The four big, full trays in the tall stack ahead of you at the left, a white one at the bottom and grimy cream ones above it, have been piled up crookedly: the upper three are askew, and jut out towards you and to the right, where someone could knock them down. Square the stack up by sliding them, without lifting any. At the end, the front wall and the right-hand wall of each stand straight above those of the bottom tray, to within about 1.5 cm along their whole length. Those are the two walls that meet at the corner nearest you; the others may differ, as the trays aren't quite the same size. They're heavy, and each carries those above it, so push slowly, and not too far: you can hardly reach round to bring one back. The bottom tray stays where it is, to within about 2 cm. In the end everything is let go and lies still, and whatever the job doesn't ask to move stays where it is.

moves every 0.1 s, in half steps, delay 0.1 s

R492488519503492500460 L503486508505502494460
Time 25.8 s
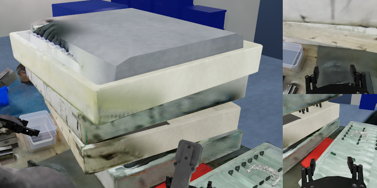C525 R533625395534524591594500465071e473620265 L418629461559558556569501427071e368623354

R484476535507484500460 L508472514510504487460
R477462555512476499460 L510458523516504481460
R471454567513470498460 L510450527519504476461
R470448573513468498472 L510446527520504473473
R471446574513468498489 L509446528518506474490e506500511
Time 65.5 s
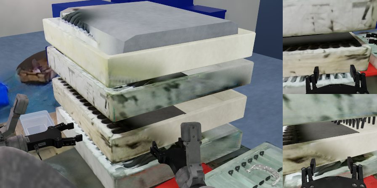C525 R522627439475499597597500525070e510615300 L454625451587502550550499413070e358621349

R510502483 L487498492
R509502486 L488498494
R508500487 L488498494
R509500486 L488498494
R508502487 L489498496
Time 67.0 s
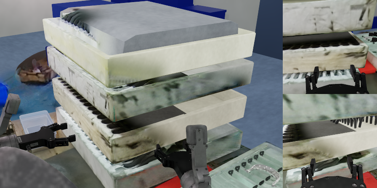C525 R524627435475500597597500525070e511615296 L450624449587502550550499413070e356621346

hold
hold
hold
hold
hold
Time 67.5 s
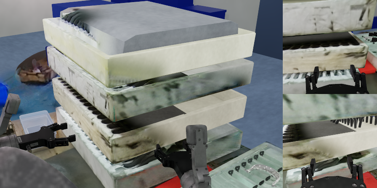C525 R524627435475500597597500525070e511615296 L450624449587502550550499413070e356621346

hold
hold
hold
hold
hold
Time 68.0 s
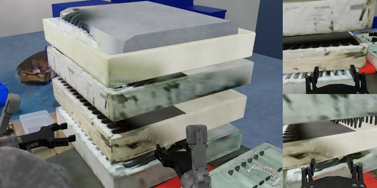C525 R524627435475500597597500525070e511615296 L450624449587502550550499413070e356621346

done
